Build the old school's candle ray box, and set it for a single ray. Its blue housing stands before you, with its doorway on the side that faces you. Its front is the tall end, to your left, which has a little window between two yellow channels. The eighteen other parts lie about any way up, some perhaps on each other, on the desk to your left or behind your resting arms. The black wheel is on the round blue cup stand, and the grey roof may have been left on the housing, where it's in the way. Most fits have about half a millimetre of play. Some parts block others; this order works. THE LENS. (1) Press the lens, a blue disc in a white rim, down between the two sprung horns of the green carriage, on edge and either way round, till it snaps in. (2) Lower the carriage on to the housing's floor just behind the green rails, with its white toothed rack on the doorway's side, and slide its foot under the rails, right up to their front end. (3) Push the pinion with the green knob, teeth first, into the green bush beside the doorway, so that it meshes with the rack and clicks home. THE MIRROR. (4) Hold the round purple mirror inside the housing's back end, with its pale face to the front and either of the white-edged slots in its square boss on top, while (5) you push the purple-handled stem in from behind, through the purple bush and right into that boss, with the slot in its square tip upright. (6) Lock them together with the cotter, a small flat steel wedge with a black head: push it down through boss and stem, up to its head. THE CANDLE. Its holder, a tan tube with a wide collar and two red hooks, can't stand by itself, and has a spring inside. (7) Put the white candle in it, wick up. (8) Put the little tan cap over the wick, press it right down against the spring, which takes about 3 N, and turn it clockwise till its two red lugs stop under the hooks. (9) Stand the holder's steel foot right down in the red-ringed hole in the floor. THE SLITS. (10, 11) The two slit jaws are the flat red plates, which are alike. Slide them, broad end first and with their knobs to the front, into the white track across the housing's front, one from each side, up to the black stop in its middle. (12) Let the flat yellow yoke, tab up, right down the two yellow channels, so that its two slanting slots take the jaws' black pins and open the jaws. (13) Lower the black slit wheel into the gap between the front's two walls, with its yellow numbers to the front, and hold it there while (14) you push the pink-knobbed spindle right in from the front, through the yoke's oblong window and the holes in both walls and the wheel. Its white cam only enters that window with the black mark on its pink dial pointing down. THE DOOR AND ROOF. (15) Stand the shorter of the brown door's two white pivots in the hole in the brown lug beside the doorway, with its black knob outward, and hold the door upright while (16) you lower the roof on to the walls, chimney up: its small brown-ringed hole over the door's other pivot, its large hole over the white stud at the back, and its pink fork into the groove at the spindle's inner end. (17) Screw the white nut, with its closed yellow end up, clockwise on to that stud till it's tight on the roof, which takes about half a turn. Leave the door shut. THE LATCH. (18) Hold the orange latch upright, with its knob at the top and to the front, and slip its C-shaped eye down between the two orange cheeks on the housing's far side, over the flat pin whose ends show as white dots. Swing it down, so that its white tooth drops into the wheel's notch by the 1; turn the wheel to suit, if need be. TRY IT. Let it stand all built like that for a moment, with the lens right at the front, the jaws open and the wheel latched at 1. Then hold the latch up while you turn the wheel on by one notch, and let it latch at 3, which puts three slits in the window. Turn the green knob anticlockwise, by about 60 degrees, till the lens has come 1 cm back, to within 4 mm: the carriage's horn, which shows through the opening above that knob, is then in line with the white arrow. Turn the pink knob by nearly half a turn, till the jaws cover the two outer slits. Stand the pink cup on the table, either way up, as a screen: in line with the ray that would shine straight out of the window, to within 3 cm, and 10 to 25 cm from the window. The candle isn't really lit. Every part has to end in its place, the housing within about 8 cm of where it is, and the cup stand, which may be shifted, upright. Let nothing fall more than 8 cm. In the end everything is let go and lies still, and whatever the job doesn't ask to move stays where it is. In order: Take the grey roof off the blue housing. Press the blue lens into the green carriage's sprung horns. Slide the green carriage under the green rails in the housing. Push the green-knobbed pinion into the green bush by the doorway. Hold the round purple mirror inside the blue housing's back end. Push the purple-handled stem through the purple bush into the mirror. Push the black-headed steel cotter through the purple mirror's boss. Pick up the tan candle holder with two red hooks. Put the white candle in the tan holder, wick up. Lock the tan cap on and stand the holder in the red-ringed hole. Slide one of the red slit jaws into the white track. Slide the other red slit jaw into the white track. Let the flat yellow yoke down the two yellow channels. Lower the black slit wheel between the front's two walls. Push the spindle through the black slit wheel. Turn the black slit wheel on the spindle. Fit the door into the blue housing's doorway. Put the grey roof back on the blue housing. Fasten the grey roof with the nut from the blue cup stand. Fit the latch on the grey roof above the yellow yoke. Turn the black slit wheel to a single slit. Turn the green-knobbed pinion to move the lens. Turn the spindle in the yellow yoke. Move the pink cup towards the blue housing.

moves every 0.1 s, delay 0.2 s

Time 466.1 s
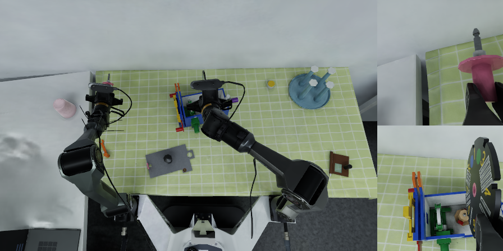C571 R503685341491571570599503510005 L399724371484552584594533497020

R472500494497496498496 L507488500505509509490
R468503493497496498496 L509488498505510510490
R464504492497495498496 L511488498505511510490
R469515490496496497496 L516488496506514512490
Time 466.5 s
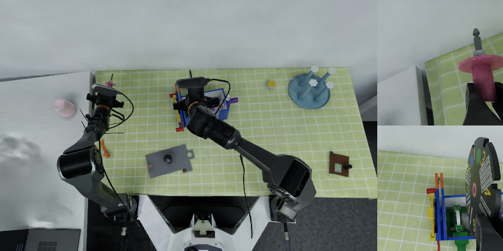C571 R492683341488573568599504514005 L402722370488548587590543488020

R477525489496497496496 L520489495506517513490
R489528492497499496496 L525490493506519514490
R496526494498500496496 L527490492506520514490
R499517497 L529492490506521514490
